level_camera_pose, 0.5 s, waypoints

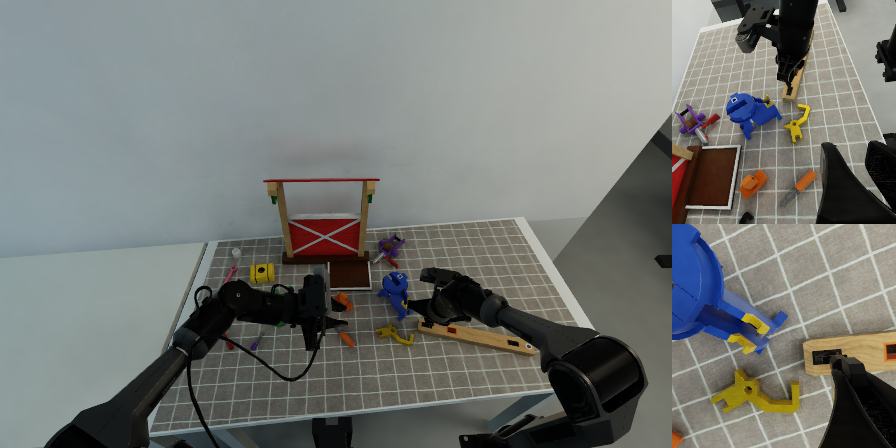R 243 806 403, 7 97 25, 97 -1 -23, 8. L 6 651 330, 78 60 17, 7 18 -98, 23. Camera 889, 0 75 67, 100 0 0
R561701351507597525597499477008 L501663332578560517507518402023

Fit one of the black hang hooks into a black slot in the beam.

R560701351505596528598501478000 L501662332578560517507518402023
